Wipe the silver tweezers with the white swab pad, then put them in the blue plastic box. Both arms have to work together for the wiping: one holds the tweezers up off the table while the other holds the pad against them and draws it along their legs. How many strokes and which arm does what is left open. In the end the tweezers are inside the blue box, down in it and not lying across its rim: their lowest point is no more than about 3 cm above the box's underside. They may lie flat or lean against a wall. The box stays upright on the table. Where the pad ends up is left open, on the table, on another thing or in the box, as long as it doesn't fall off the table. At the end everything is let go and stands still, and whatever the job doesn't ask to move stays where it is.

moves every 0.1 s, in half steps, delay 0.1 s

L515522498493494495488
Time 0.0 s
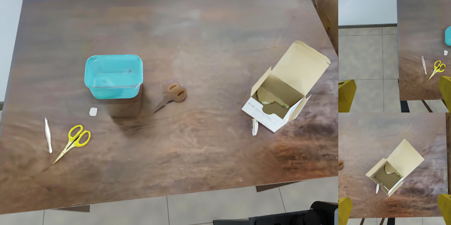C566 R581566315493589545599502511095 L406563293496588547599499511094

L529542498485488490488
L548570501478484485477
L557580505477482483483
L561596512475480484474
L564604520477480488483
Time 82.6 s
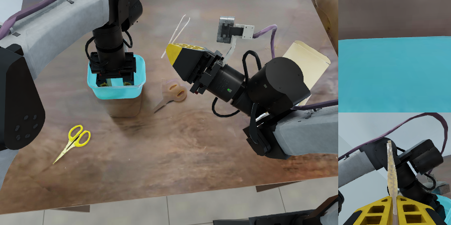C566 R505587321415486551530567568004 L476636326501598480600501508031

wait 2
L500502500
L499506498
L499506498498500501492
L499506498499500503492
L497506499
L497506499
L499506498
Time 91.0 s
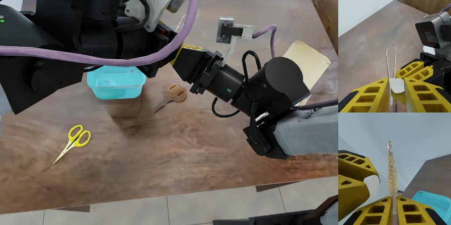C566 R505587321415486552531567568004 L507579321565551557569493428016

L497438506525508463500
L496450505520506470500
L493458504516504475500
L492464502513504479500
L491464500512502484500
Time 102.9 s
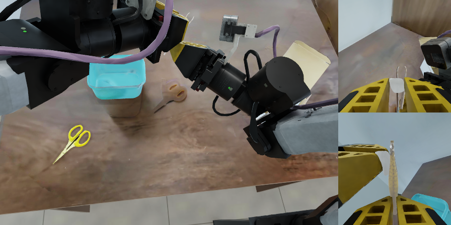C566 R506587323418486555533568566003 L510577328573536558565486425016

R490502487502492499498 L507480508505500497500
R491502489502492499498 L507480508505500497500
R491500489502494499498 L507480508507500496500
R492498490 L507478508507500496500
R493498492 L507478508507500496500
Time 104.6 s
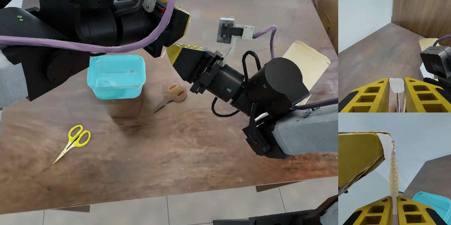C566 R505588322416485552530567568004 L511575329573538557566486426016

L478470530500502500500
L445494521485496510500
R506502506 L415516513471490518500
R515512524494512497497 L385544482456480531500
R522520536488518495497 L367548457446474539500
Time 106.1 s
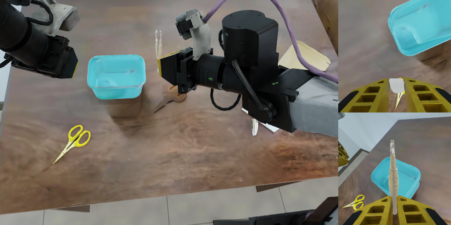C566 R500599323424549543561530573004 L451607317512598516596493474016

R504584461491432393497 L413570487468486520500
R510594456484426392497 L422570491473488517500
R509584458480422401497 L440564495480490513500
R507570459479418409497 L454560500487494510500
R492558477483420425497 L474552510497496504500
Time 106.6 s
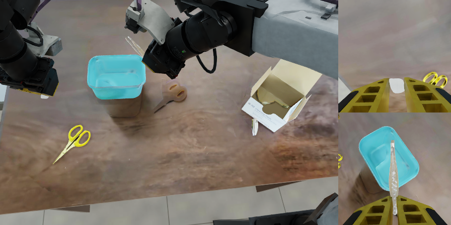C566 R493603326449584520535499594004 L437624313500600493599499484016

R477554492486424434497 L484546520505498502500
R457560510494438456497 L491536521509498500500
R445566521500450470497 L495528519509498500500
R471562502495466478497 L495520512507498501500
R490550487490480483497 L496516505503500501500
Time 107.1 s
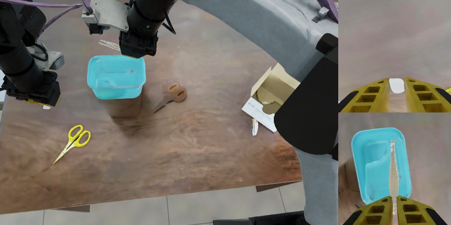C566 R481608335464593511499488599004 L435634313499600491599499484016

R508538473488488486497 L495508507
R508530473487492489497 L496500509
R503530476488496491497 L497494511506498499500
R502528478489496492497 L497490511506498499500
R498528480490498494497 L498488513506498499500
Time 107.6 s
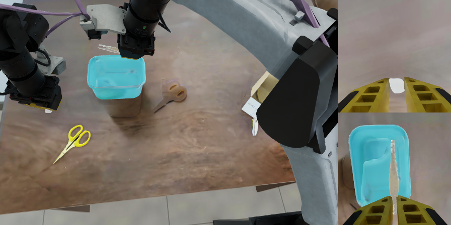C566 R482609334467594507495490599004 L435637312499599490599499484016

R498524485493498495497 L498488513506498499500
R500516491494500497497 L498488513506498499500
R500508496 L498488513506498499500
L499488510
R498496501 L500488509
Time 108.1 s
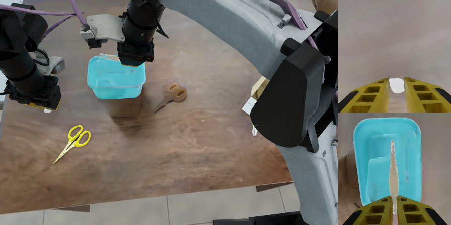C566 R483613331471595503494494600004 L434637313499600491599499485016

R497494502 L502488508
R497494502 L502488508
R497494502 L502490508
L501490506
L501494502
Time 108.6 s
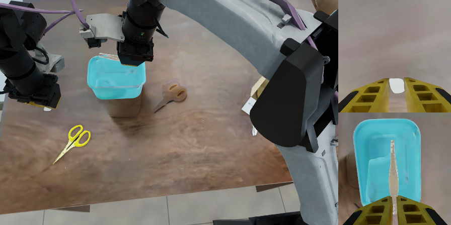C566 R482612332470595504494494600004 L435636314499600492599500485016

hold
hold
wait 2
R508514489491498491497
R512526477480498481497
R498540488483498482497
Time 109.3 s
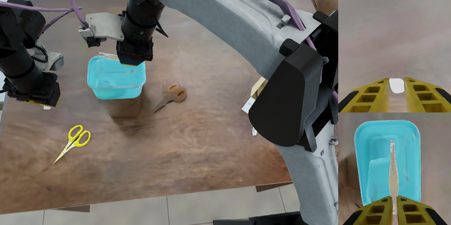C566 R482613332471596502494496600004 L435635314499600493599500485016

R485550494488498486497
R478554498496498493497
R472550504503498501497
R480544502
R485544502504500503497
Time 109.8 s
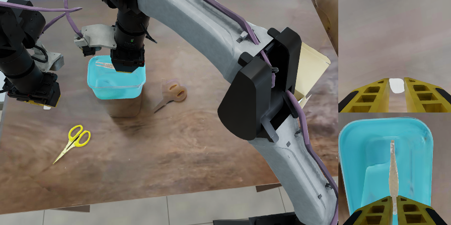C566 R478624332476597497493502600004 L435635314499600493599500485016

R488528502505500502497
R484508504507500505497
R487504501506498503497
R494512494502498499497
R497502495
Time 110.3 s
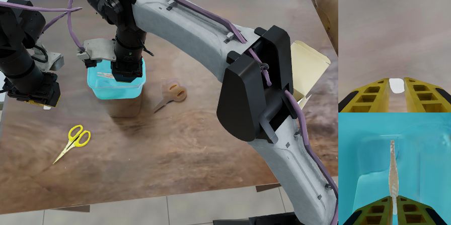C566 R477631331476597496493503600004 L435635314499600493599500485016

hold
hold
hold
R499500498502498499514 L499502498498500501516
R499500498502498499510 L499502498498500501516
R501500497502500499507 L500502500498500501511
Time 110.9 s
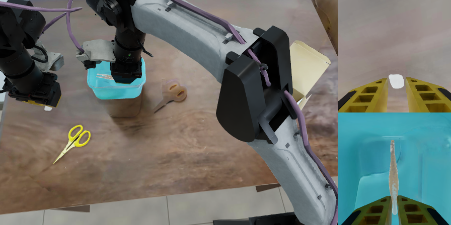C566 R477631331476597496493503600014 L435635314499600493599500485030

hold
hold
R500488504
R499486507
R500486504
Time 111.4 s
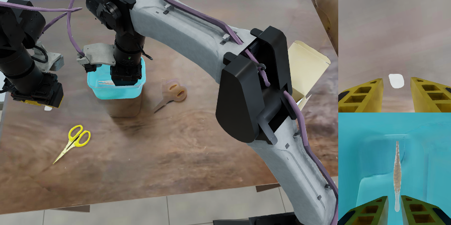C566 R477633330477597495492503600014 L435635314499600493599500485031

R513470495498500497500 L498486492496500500500
R528454484493500492500 L498472485494500501500
R523426496500498500500 L496452493500502500500
R517410506506498506500 L495438503506502499500
R516392516515498515506 L490420510517502497500
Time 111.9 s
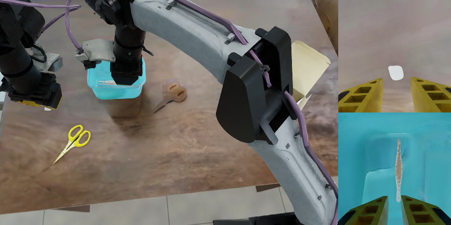C566 R478627329478597495492503600014 L434632312499599489599499485031

R513380520523498524506 L484408513526502497500
R537384505521498525513 L475404509532502496500
R552396491520500523510 L469406506535502497500
R537432496514498517505 L475438500524502498500
R510466506510498513500 L486472499513504499500
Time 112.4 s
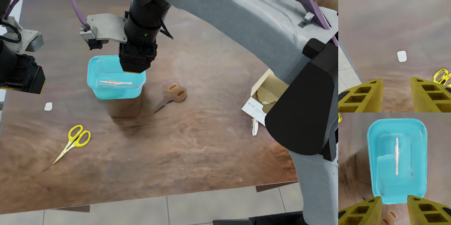C566 R487605327468595506494492599028 L430614314501600508599500487031

R490494515505496509500 L495498498
R494516510 L497506499
R497518506 L498504501
R498518505
R498518505
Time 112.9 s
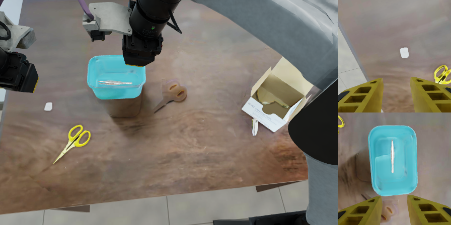C566 R485602328464593509493487599028 L430614313501600508599501485031

R499520503 L497500504
R500518500 L498496505
R499516498 L499496503
R499508498 L501496502
hold
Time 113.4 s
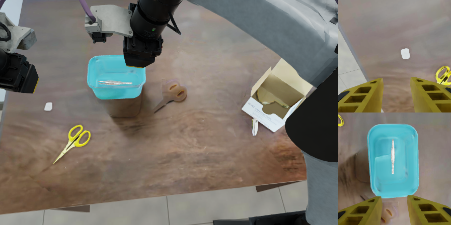C566 R485605329464593507492489599028 L430614314501600509599501484031

hold
hold
hold
hold
hold
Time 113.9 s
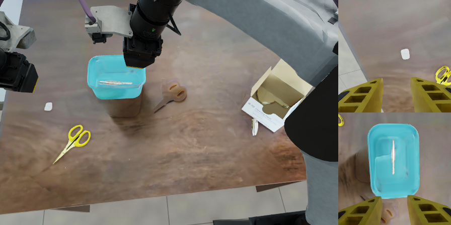C566 R485605329464593507492489599028 L430614314501600510599501484031

hold
hold
hold
hold
hold
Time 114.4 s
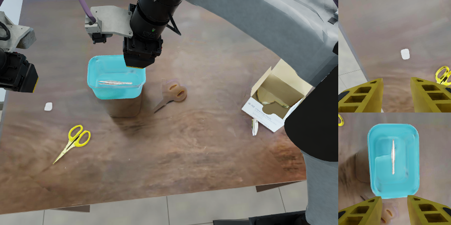C566 R485605329464593507492489599028 L430614314501600510599501484031

hold
hold
hold
hold
hold
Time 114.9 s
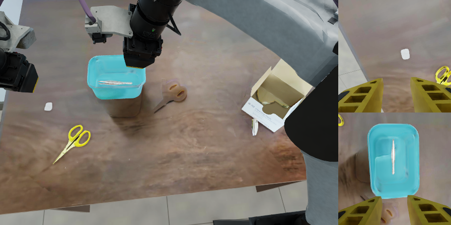C566 R485605329464593507492489599028 L430614314501600510599501484031

done
